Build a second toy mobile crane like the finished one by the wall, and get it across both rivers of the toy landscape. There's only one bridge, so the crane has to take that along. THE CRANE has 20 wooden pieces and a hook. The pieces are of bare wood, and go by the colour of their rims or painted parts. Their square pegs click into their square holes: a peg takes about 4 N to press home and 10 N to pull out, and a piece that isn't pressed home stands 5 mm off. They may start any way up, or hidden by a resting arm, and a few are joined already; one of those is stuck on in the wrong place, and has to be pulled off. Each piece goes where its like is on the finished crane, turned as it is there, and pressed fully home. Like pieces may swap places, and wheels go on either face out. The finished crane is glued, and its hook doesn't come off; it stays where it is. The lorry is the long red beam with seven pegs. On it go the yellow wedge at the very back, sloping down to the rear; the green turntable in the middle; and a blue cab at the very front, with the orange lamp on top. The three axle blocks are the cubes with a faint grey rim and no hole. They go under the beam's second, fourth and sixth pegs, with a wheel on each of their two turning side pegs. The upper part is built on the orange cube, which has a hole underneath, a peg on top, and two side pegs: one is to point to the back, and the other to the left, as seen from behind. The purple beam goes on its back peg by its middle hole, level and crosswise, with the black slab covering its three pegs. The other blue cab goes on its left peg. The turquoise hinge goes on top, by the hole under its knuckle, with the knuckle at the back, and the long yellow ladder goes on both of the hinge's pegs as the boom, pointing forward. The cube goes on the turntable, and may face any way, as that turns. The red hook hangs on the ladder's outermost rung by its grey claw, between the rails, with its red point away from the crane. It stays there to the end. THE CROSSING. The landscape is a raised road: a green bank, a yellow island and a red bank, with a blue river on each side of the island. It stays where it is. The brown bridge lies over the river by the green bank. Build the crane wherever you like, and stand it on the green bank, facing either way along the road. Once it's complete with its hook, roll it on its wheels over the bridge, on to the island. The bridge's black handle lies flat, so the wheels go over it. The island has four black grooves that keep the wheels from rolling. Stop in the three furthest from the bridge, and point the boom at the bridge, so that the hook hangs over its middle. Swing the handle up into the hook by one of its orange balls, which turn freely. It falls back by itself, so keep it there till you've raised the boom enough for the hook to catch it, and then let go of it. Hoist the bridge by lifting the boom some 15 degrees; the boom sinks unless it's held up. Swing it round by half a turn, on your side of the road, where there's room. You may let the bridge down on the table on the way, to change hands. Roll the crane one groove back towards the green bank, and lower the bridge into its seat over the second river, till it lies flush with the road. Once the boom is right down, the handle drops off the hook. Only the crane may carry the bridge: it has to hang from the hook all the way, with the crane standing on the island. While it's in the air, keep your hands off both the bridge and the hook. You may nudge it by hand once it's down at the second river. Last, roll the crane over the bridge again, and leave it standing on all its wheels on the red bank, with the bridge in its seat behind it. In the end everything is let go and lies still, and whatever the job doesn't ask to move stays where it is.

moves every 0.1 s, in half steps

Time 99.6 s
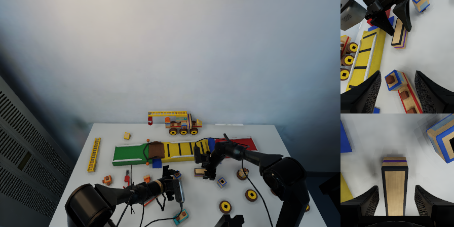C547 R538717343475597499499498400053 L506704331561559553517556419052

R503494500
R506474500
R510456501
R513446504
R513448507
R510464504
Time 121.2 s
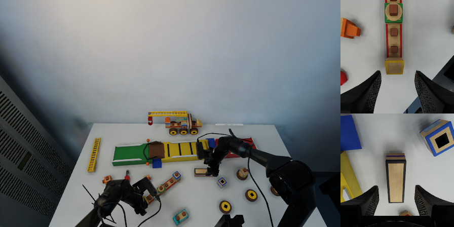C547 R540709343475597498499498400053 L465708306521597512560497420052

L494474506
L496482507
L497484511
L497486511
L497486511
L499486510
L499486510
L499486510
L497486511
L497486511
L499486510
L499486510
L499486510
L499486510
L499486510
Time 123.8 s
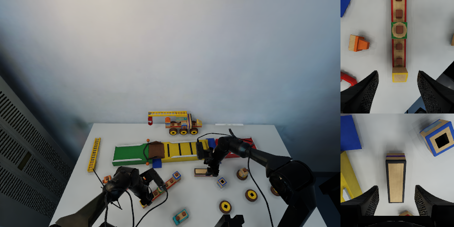C547 R540709343475597498499498400053 L470704313514599508561497421060

L545508539487498516500
L544512530490498516500
L542516525492498514500
L534514520494498511500
L528512517496500510500
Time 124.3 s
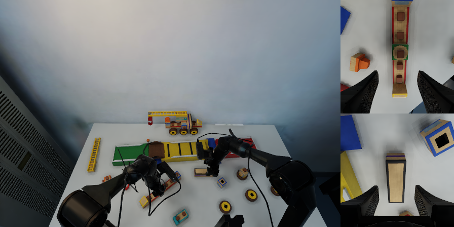C547 R540709343475597498499498400053 L478705320506600502562498422060

L520510511496500507500
L517510508496500507500
L514510506496502507500
L516510504497502506500
L514510506497502506500
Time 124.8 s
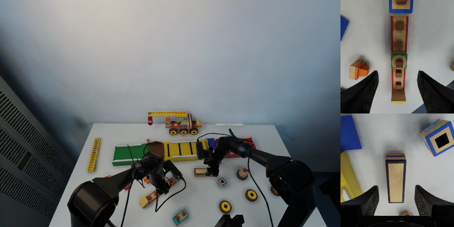C547 R540709343475597498499498400053 L482707322502600501562499422060

L516510504497500506500
L513508504
L506506500
L501506499
L501506499
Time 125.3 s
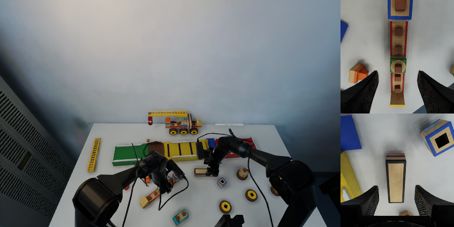C547 R540709343475597498499498400053 L484707323501600500562500422060

L501506499
L501504499
L501504499
L500504497
L500504497
L500506497
L500504497
L500504497
L500506497
L500504497
L500504497
L500504497
L500506497
L500504497
L500504497
L500504497
L500504497
L500504497
L499504499
L499504499
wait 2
L500510500
L500518500
L500530500
L500536500
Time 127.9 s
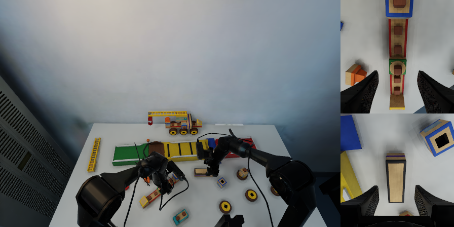C547 R540709343475597498499498400053 L484709322499600498562499422060

L500536500
L501532501
L501528501
L501524501
L500524500
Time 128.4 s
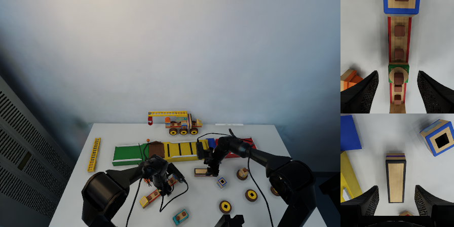C547 R540709343475597498499498400053 L484716323499600499562500422060

L500518500
L501518499
L501518499
L501516499
L501510499
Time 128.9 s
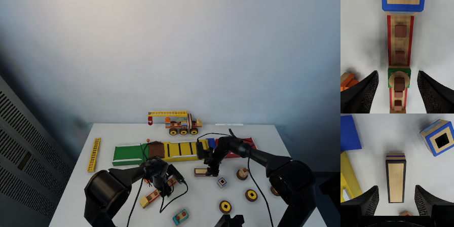C547 R540709343475597498499498400053 L483718323498600499563500422060

L503506500501502499460
L501506499501502499460
L501506499501502499460
L500506500501502499470
L501506499501500499470
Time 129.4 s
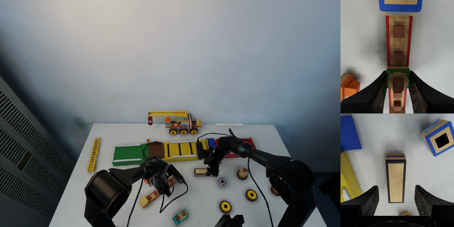C547 R540709343475597498499498400053 L483718323498600499562500422030

L501504499501500499470
L501504499
L501506499
L501506499
L501504499
L501504499
L501506499
L500506500
L501504499
L501506499
L501506499
L501504499
L500506500
L500506500
L501504499
L501504499
L501506499
L500506500
L501504499
L501504499
L501506499
L501506499
L501504499
L501504499
L501506499
L501506499
R508484503504504501500 L500500500
R520466506508510503500 L501494499
R544430510518522507500 L506472500503504497490
R564404510525530508500 L510450501503508497490
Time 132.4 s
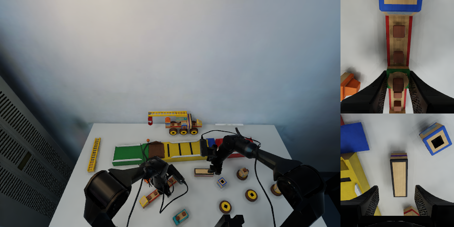C547 R544701345473596506492504400053 L484717322499600499562500421030

R572398504528534508500 L540434508507530496490
R571402500528534508500 L568430514511548491490
R551436497518524504500 L593450514510568493490
R531466497511514503500 L606470510507576496490
R514492497503506500500 L606506501500576503490
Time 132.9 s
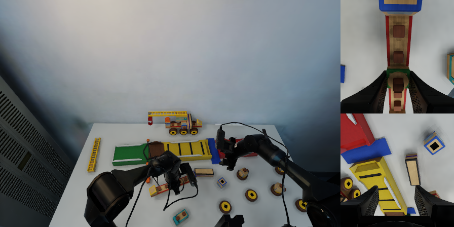C547 R554685346471592526474519405053 L500707324503600503528502404030

R507502496 L600534496494572508490
R504504496 L568550494496552507490
R503504497 L540552497496534504490
R503504497 L518538501500516500490
R503502497 L513526507503508497490
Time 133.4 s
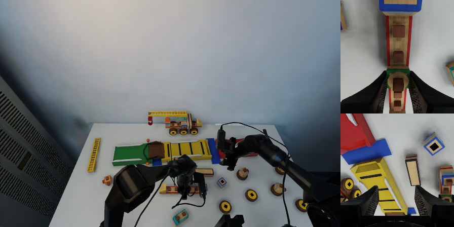C547 R555685346472592526474519405053 L510717322496600498500498400030

R503502497 L511512508504504496490
R503504497 L507508504
R503502497 L506506503
R503502497 L506504503
R503504497 L503504503
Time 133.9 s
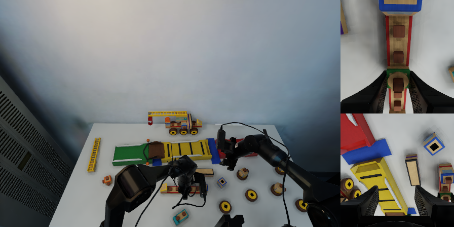C547 R555685346472592526474519405053 L511718323497600499499499400031

R503504497 L503504503
R503502497 L503504503
R503502497 L503504503
R503504497 L503504503
R503502497 L503504503
R503502497 L501504501
R503504497
R503504497
R503502497
R503502497
R503504497
R503504497
R503502497
R503502497
R503504497
R503504497
R503502497
R503504497
R503504497
R503502497
R503502497
R503504497
R503504497 L500502500500500500523
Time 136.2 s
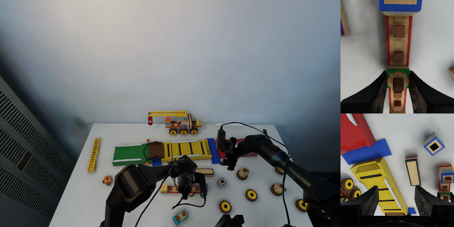C547 R555685346472592526474519405053 L511718323498600499499499400032

R503502497 L500502500500500500523
R503502497 L500502500500500500518
R503504497
R503502497
R503502497 L499498499
R503502497 L499482499
R503502497 L499468499
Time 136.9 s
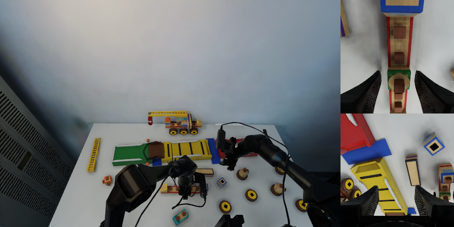C547 R555685346472592526474519405053 L511718323498600499499499400052

R503504497 L487442504507508499500
R503502497 L476416513514516497500
R503502497 L443404526530534501500
R501502496 L410406531542546506500
R500502497 L390436534542558517500
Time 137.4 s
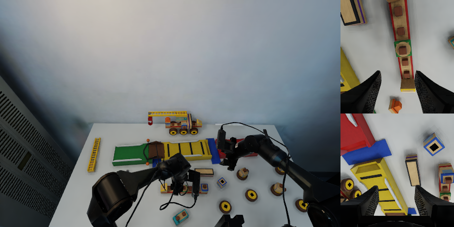C547 R555685346472592527474519405053 L504704326500599513482513402052

L387464537541562524500
L397496536533566532500
L402514530526566540500
L410522523520568542489
L415524517516570544489
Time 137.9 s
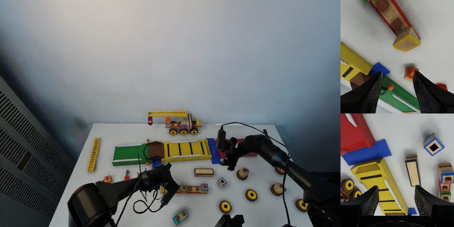C547 R555685345472592526473519406053 L480705331488592537431519430044

L422522510511570542494
L429522506507570541500
L448516502504556533500
L463510500501542524500
L480500503503522511500
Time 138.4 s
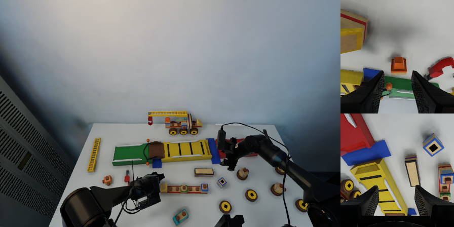C547 R555685345472592526473519406053 L468710331483587545407501463041

L490496504503510506500
L496494504
L496494504
L497494503
L497496503
L497496503
L497494503
L497496503
L497496503
L497496503
L497496503
L497496503
L496496501
L497496500
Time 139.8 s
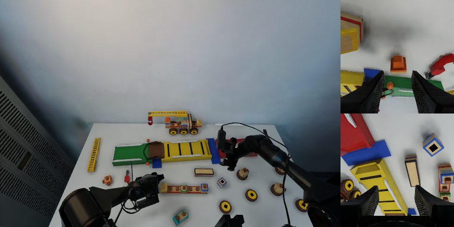C547 R555685345472592526473519406053 L468710331484587547405499468041

L499496501
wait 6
L497498500500498500523
L497498500500498500523
L497502500500500500512
L497506500
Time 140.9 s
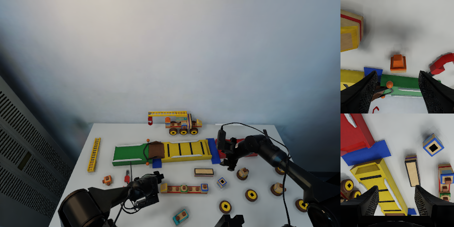C547 R555685345472592526473519406053 L467709331484587547405500468064

L496522504500504500500
L494534508499508499500
L497536508499508499500
L500532508499506499500
L500528506
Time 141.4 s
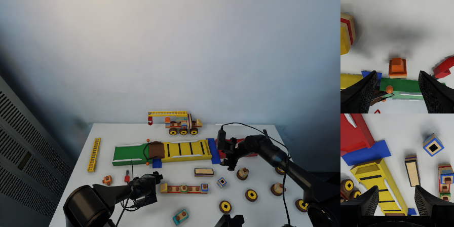C547 R555685345472592526473519406053 L466713333485586549404500471064

L499528504
L499526504
L499522504
L500522503
L500524503
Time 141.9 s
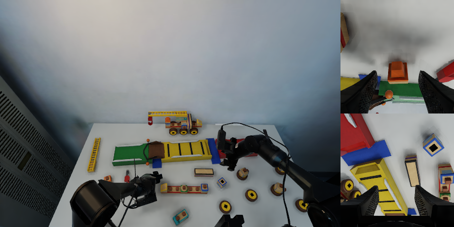C547 R555685345472592526473519406053 L466717335486586549404500471064

L499522501
L499516499
L500512494
L500512494496502501460
L500512494496500501460
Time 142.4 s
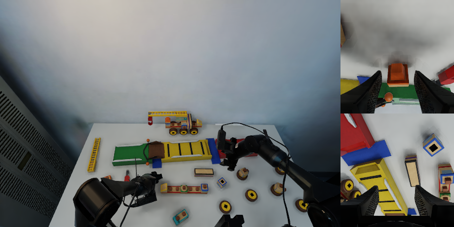C547 R555685345472592526473519406053 L465718336485586549404500471040

L501510493496500501460
L503508494497500500469
L501508496497500500469
L500508494497500500469
L500508494
L501508496
L501508496
L503508494
L503508494
L501508496
L500508494
L503508494
L501508496
L501508496
L501508496
L501508496
L501508496
L501508496
L501508496
L501508496
L501508496
L501508496
L501508496
L501508496
L501500496
L500494494
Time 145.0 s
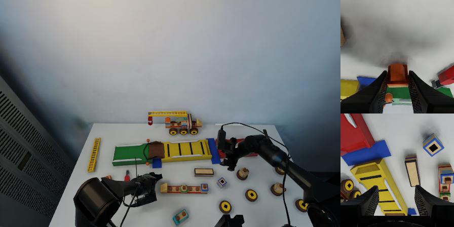C547 R555685345472592526473519406053 L465718336485586549404500471031

L503474494497500497490
L504454493500498494490
L521442493508492475490
L534436491517484458490
L549440484521480436490
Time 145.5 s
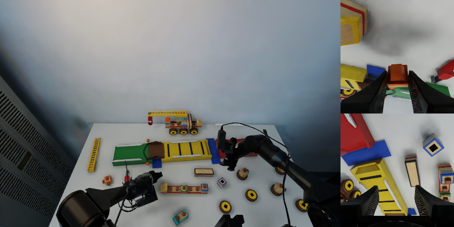C547 R555685345472592526473519406053 L469710334496586551407515467031

L559446472520478424490
L572450467511476415490
L579450469504476411490
L605456483491478412490
L624464497483476415490
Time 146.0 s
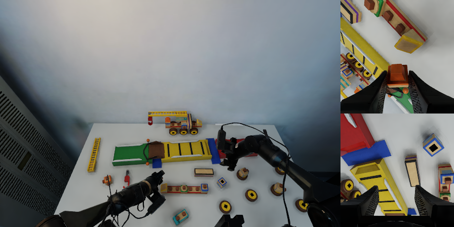C547 R555685345472592526473519406053 L484702328532576556435561454031

L593472503487484442490
L555476507494490466490
L524482507500496486490
L514486506501498493490
L513486504501500493490
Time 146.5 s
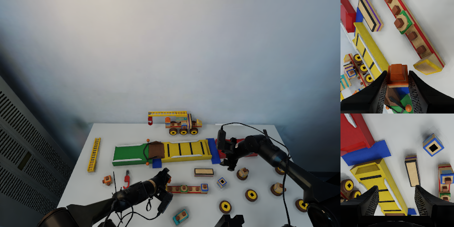C547 R555685345472592526473519406053 L491701328542573554449568448031

L513486504501500493490
L513484504501500493490
L513486504503500494490
L513486504503500494490
L513486504503500494490
L513486504503500494490
L513484504503500494490
L513484504503500494490
L511486506503500494490
L511486506503500494490
L511486506503500494490
L511484506503500494490
L511484506503500494490
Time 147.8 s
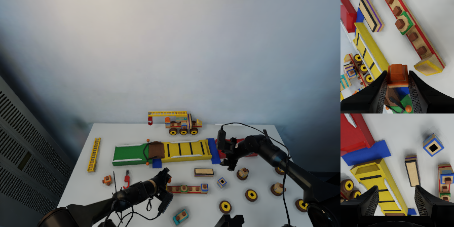C547 R555685345472592526473519406053 L492701328542573554449568448031

L510486504
L510488504
L510488504
L510488504
L508488503
L508488503
L507490501
L506492503
L557484506491494472490
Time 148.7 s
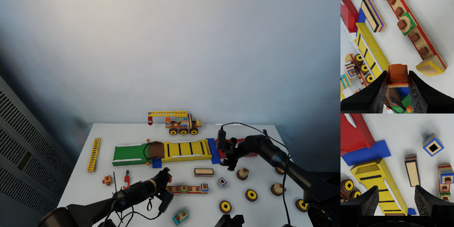C547 R555685345472592526473519406053 L493700329543572554451569447031

L555484507490496470490
L540484506487500476490
L558478507477500466490
L552482504476502470490
L582482500459498456490
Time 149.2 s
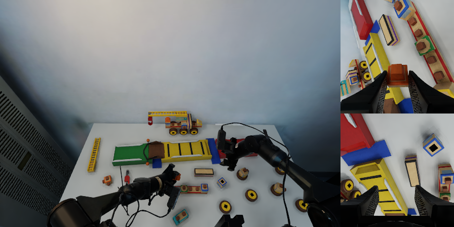C547 R555685345472592526473519406053 L502698330554568550464572441031

L605486491446494446490
L612490484438492444490
L612488481432492444490
L603488476426492449490
L598488473422494454490
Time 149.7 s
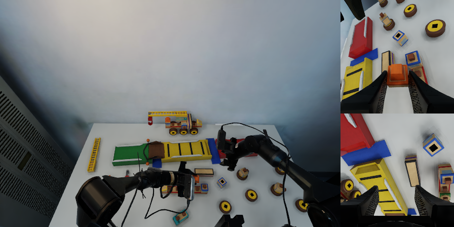C547 R555685345472592526473519406053 L526698327578559521493542410031

L578498473432496463490
L564506473442500470490
L538510482465500482490
L521510490483500489490
L510502499494500494490
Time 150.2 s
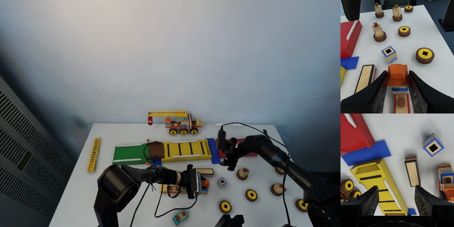C547 R555685345472592526473519406053 L535701323586551505498513401031

L506496500
L506492500
L506490500
L504492501
L504492501
L506492500
L504490501
L504490501
L503492500
L504492499
L503492500
L503492500
L503492500
L504492499
L503492500
L503492500
L503492500
L503492500
L503492500
L503492500
L503492500
L503492500
L503494500
L503494500
L503500503503498497490
L503506503
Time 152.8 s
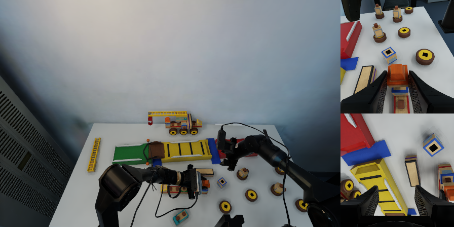C547 R555685345472592526473519406053 L536701323586550505499512401031

L501508501
L499514499
L497516497
L497514494
L496512496
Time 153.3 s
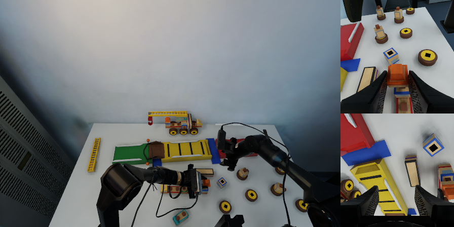C547 R555685345472592526473519406053 L536701324587549506499514401031

L496510496
L497510494
L496510496
L496510496
L496510496
L496510496
L496510496
L496510496
L496510496
L496510496
L496510496
L496508496
L496506496
L497502497
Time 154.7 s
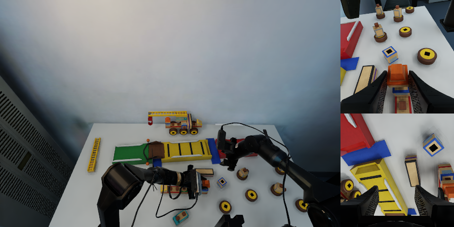C547 R555685345472592526473519406053 L536703323587549506499514401031

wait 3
L499502499
L499504499499498499490
L499504499
L499506499
L499504499
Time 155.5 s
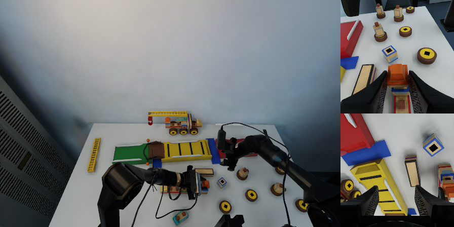C547 R555685345472592526473519406053 L536703323587549507500513401031

hold
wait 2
L499502499
L499504499
L499504499
hold
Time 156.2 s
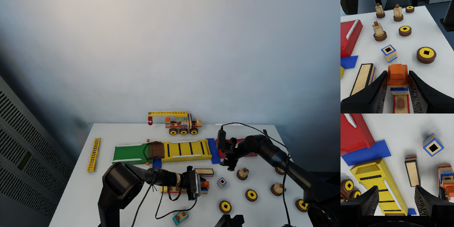C547 R555685345472592526473519406053 L535704323587549506500513401031

hold
hold
hold
L500502500
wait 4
L500510500
L500522500
L494526500497500506490
L490524499497500508490
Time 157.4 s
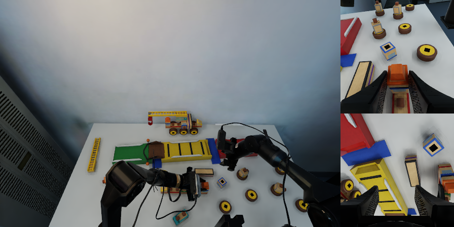C547 R555685345472592526473519406053 L535706323587549506500513401031

L489522497496498510490
L484526496496500513490
L483528497497500514490
L482534496496498516490
L480538497497498517490
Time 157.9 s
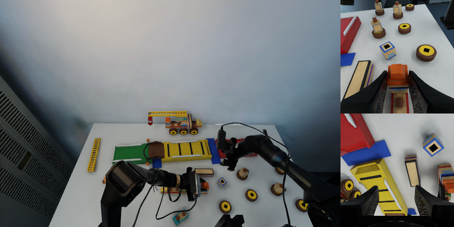C547 R555685345472592526473519406053 L535706323587549506500511401031

L479540499497498517490
L480540497497498517490
L480538497497498517490
L480540497497498517490
L480538497497500517490
L480538497499500516490
L480538497499498516490
L480538497499498516490
L480540497497498517490
L480540497497498517490
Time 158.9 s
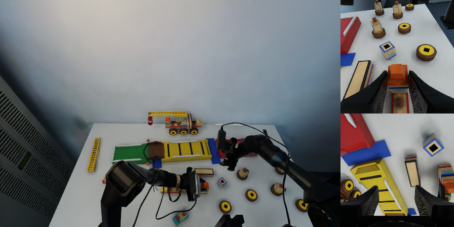C547 R555685345472592526473519406053 L535706323587549506500512401031

L480538497497498517490
L480538497497498517490
L480538497497498517490
L480538497497498517490
L480538497497498517490
L483534497497498514490
L480540494496498516490
L477548494496498518490
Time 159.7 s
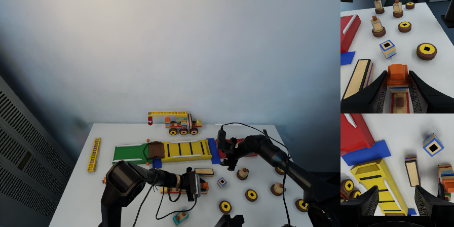C547 R555685345472592526473519406053 L535707323586550506500511401031

L477546494496498518490
L476548493494498520490
L475554492493498521490
L472558492493498524490
L472558492493498524490
L470564490492498525490
L466568489492496525490
